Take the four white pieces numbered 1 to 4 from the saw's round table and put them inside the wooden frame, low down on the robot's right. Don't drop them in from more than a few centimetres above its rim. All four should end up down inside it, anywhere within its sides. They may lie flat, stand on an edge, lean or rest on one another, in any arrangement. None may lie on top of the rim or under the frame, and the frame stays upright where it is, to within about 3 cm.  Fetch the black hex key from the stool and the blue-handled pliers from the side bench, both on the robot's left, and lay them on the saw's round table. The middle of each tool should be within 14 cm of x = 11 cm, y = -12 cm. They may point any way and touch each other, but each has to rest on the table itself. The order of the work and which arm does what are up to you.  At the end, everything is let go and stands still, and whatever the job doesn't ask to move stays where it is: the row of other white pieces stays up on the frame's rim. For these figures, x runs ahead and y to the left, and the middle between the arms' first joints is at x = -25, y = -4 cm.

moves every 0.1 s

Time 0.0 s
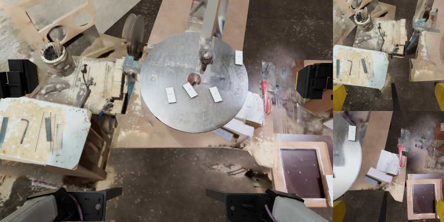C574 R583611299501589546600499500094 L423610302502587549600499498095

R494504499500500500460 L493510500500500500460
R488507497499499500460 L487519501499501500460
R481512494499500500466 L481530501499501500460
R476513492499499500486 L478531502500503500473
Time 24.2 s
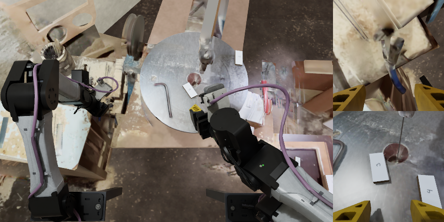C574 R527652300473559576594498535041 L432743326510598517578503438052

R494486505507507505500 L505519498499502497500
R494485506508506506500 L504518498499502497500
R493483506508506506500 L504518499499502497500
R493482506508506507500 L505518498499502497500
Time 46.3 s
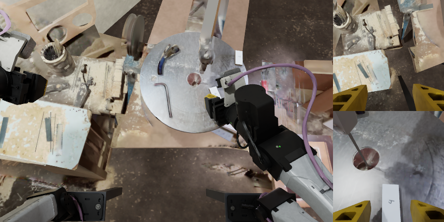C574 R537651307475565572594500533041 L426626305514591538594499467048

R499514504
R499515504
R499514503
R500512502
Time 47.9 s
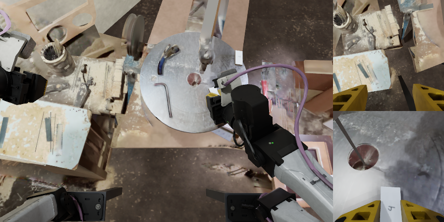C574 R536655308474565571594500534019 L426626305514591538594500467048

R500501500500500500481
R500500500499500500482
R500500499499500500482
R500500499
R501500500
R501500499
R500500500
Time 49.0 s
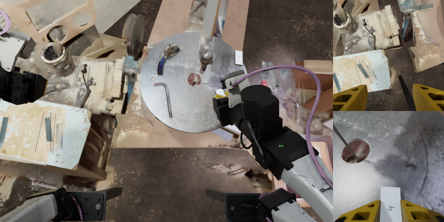C574 R542653306476566571595501532019 L426626305514591538594500467048

R537478495501501500490
R537483497500500499490
R536488498499499499490
R535490499499499500490
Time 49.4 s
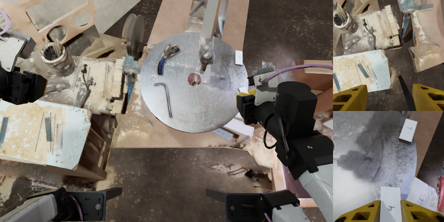C574 R557650306481568571597500525019 L426626305514591538594500467048

R534493498500498500490
R533496497501498500490
R531501495501497500490
R530505494501497500490
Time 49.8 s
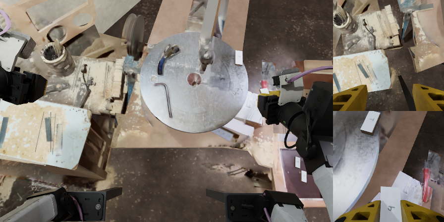C574 R572651306485569571598501520019 L426626305514591538594500467048

R528512491500498499490
R527520489499498500490
R525526487498498500490
R525525488499498500490
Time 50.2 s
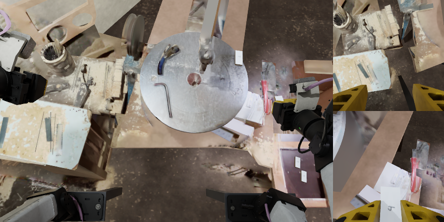C574 R584658301488572568599502515019 L426626305514591538594500467048

R524524490501499499490
R523523490502499499490
R523524490502499498490
R523524490501500498490
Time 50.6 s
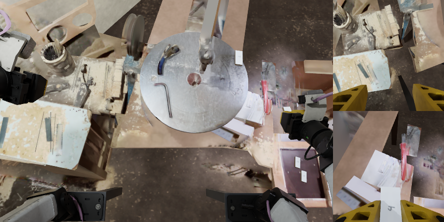C574 R593667296492574566599502510019 L426626305514591538594500467048

R523525491502500498490
R523525490502500498490
R524526490502500498490
R524526490502501498490
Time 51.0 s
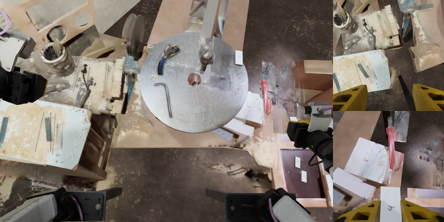C574 R603678291495577564600503504019 L426626305514591538594500467048

R523525491502501497490
R523526490502501497490
R524526490502501497490
R525526490502502497490
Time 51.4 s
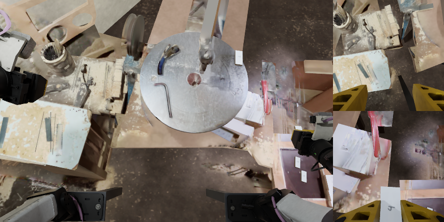C574 R611688286499578562600503498019 L426626305514591538594500467048

R524526489502502497490
R523526489502502497490
R523526489502502497490
R524526490502502497490
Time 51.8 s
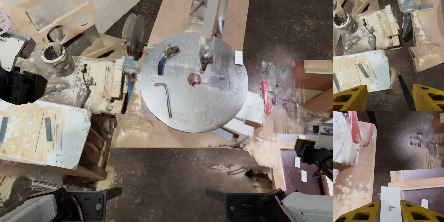C574 R619699280503580560600503491019 L426626305514591538594500467048

R526525490502502497490
R529524491503502496490
R530524491503502496490
R528526490502502497490
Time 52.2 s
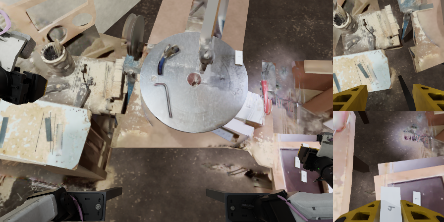C574 R627709275507581558599503485019 L426626305514591538594500467048

R526527490502502497490
R524527489502502498490
R523528488501502498490
R522529487501502499490
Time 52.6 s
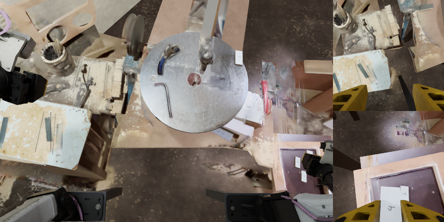C574 R636719270511581557598501480019 L426626305514591538594500467048

R520531488501501499490
R518532487501501500490
R515534488501501500490
R513534489501501501490
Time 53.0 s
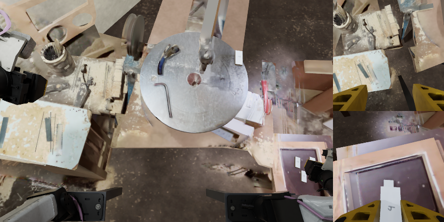C574 R644730264514582555597500476019 L426626305514591538594500467048

R506523494
R504521496
R502519497
R502523497
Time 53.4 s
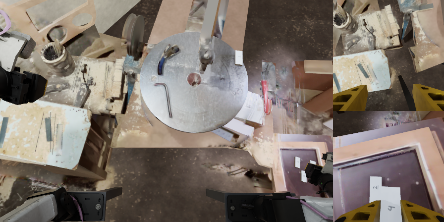C574 R648737262516582555597499475019 L426626305514591538594500467048

R497518498502499502490
R494515500502499502490
R493512502502498502490
R494513502502498502490
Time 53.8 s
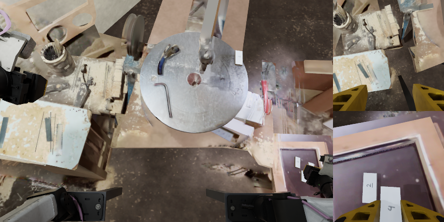C574 R649742261516582554597498475019 L426626305514591538594500467048

R494512502502499502490
R493511502502499503490
R493511501502499503490
R494511501502499503490
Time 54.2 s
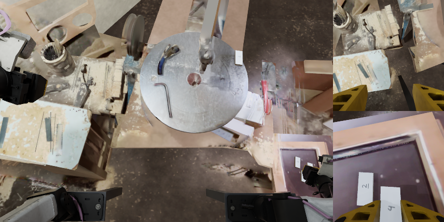C574 R650746261516582554597498475019 L426626305514591538594500467048

R492509501502499503490
R490506502503499503517
R490504503503499503517
R491503503503499503515
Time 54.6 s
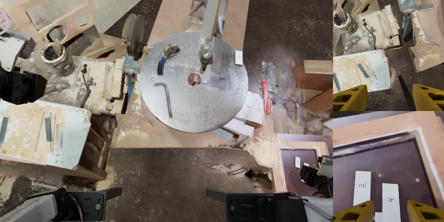C574 R650747260516582555597498475035 L426626305514591538594500467048

R491503503502499503500
R490502503502499503500
R491502502502499503500
R492501502502499503500
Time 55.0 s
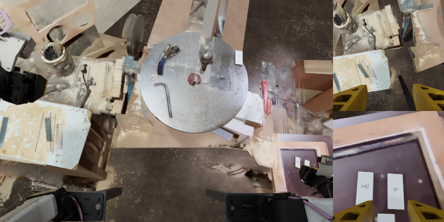C574 R650747261515582556597499475035 L426626305514591538594500467048

R494501501
R496501500
R497501500
hold
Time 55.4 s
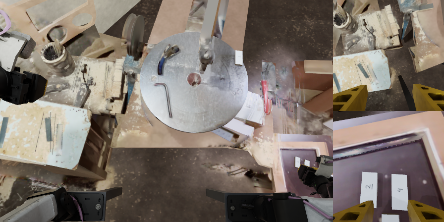C574 R648747261514581557597500476035 L426626305514591538594500467048

hold
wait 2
R500488500
R500477500
R499459504499500499500
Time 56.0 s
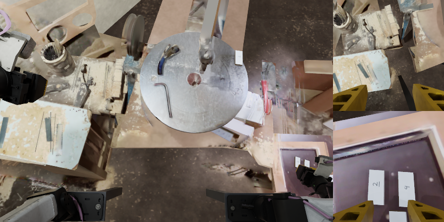C574 R645746261511582557597504476035 L426626305514591538594500467048

R501443510498500497500
R497436521497500496507
R489439531496500496507
R477446536495500499500
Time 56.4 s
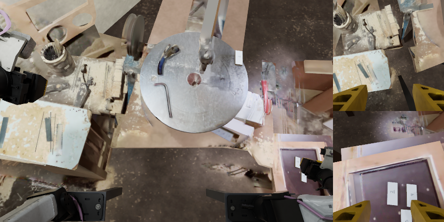C574 R640727268510582556598501481041 L426626305514591538594500467048

R473451535494502500500
R474452534493503500500
R478452535492504499500
R477452536492505499500
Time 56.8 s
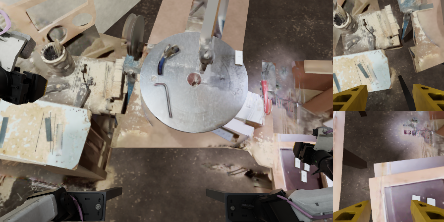C574 R627712282506585553599502487041 L426626305514591538594500467048

R474453534492505500500
R469455532491506501500
R468456530490507501500
R468455530490507501500
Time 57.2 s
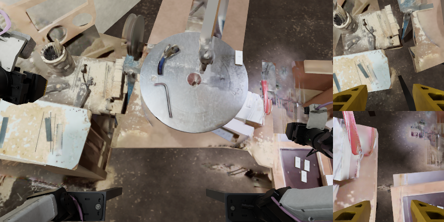C574 R614698294502588547600502491041 L426626305514591538594500467048

R472452531491507500500
R472450531492507499500
R470450530491507499500
R468450529491507498500
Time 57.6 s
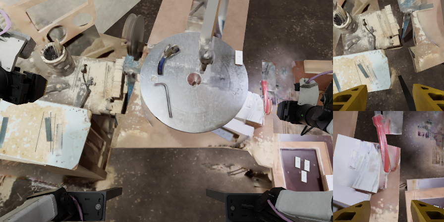C574 R601684307500591540600503494041 L426626305514591538594500467048

R468448528492507498500
R468447526493507497500
R468445525494507497500
R466446525494507497500
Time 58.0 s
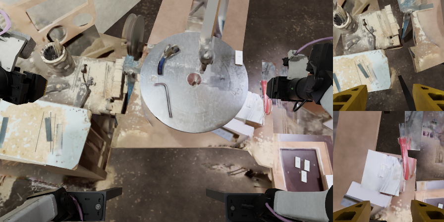C574 R588669318499594535600503495041 L426626305514591538594500467048

R464449524493507497500
R467459519493506498500
R470465514493506497500
R474471509494506497500
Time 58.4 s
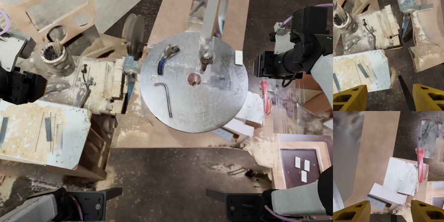C574 R574656327498595530600504496041 L426626305514591538594500467048

R475472510495506496500
R476475510497506496500
R480478509499505496500
R485482507500505496500
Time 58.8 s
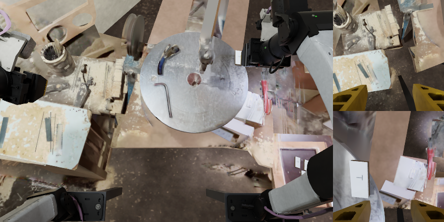C574 R565651330498597525600504495041 L426626305514591538594500467048

R493486505501505496500
R495487507502505496500
R495488507503504496500
R493488509504504496500
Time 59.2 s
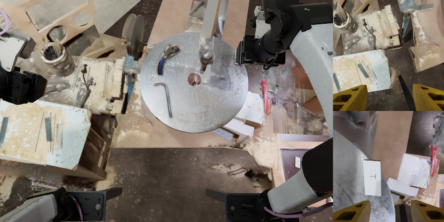C574 R561649331498597522600503494041 L426626305514591538594500467048

R493488509504503496500
R495488509504503496500
R496487510505503496500
R496487509505504496500
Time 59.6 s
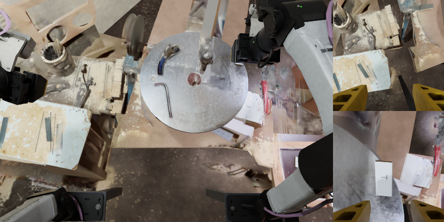C574 R558649331498598522600503494041 L426626305514591538594500467048

R496488509505503496500
R499489508505503497500
R502490508505503497500
R504490507505503497500
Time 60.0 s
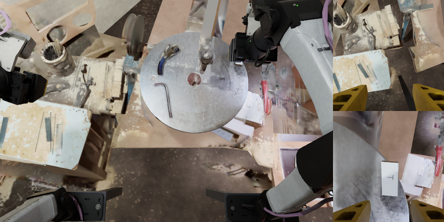C574 R556648332499598522600503494041 L426626305514591538594500467048

R504490507505503497500
R504490507505503496500
R504490507505503496500
R503490507505502497500
R501492506504501498500
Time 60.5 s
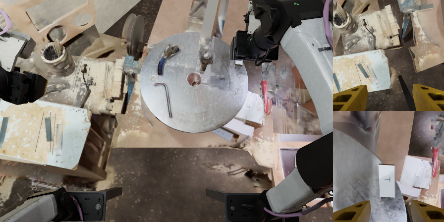C574 R557647332501597523600501492041 L426626305514591538594500467048

R501494504503501499500
R500496503
R499497502
R499497501
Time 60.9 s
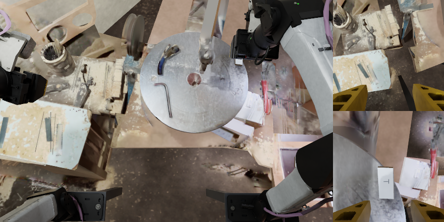C574 R557647333503597525600500491041 L426626305514591538594500467048

R499498501
R500498500
R500498500
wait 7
R498506500
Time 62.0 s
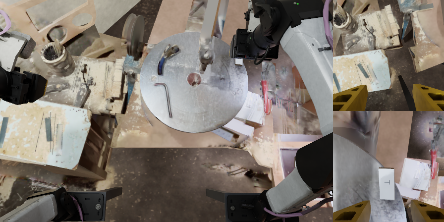C574 R557647334503597526600500491041 L426626305514591538594500467048

R496513501
R496513501
R497517500499499500500
R498516502
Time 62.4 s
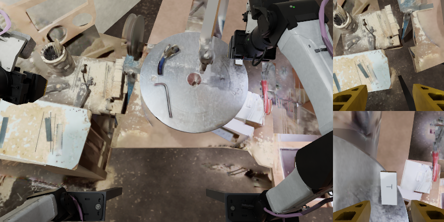C574 R556649335502596527600500491041 L426626305514591538594500467048

R498518501
R498518501
R498517501
R499518501
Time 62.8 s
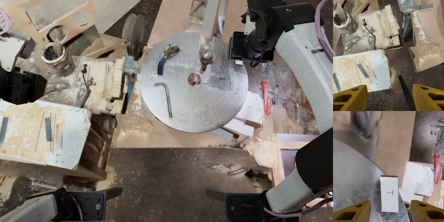C574 R556651335502596528600501491041 L426626305514591538594500467048

R499519501
R499521500497499500500
R500520499496499500500
R500518499496499500500
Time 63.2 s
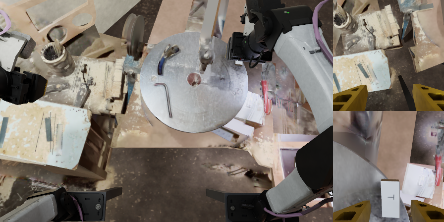C574 R556652336502596529600501491041 L426626305514591538594500467048

R500517498496499500500
R500517498496499499500
R500517497495499499500
R500517497495499499500
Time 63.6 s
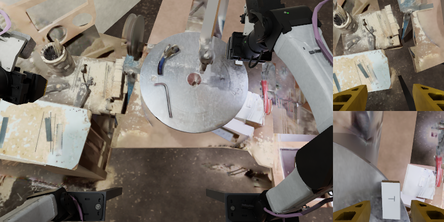C574 R556653336502596529600501491041 L426626305514591538594500467048

R500516497495499499500
R500513497496499499500
R500507498
hold
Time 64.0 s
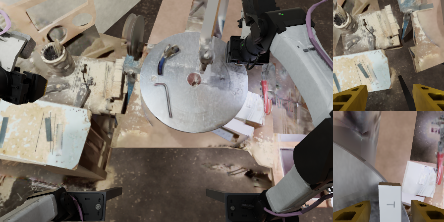C574 R556656336502597526600500491041 L426626305514591538594500467048

hold
hold
R500499500500500500460
R500499500500500500460
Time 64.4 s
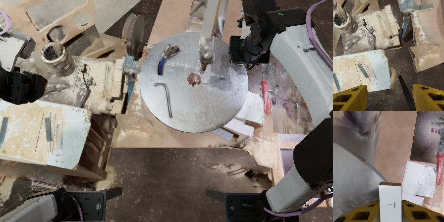C574 R556656336502597526600500492020 L426626305514591538594500467048

R500499500500500500480
R500499500500500500481
R500499500500500500481
R500499500500500500481
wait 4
R504491495
R508482489
R519481481500502501490
R529479474501503501490
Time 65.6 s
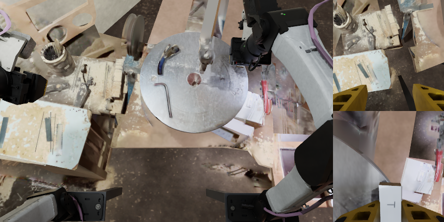C574 R558655333502597524600500492019 L426626305514591538594500467048

R537484471502505501490
R539491470501506500490
R536500472501505500490
R535505475501505500490
